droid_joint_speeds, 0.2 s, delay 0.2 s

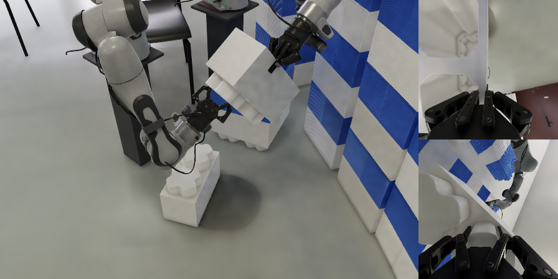R joints -44 84 13 -94 66 64 56, 451 -254 576, 19 77 61, -76 -28 59, 69. L joints -7 46 -28 -90 -42 135 -75, 577 -182 673, -19 -73 -66, 98 -21 -4, 11. Camera 1208 -1091 1353, -53 52 -67, 72 69 -4

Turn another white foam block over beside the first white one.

[0.00, 0.00, 0.00, 0.00, 0.00, 0.00, 0.00, 0.26, 0.00, 0.00, 0.00, 0.00, 0.00, 0.00, 0.00, 1.00]
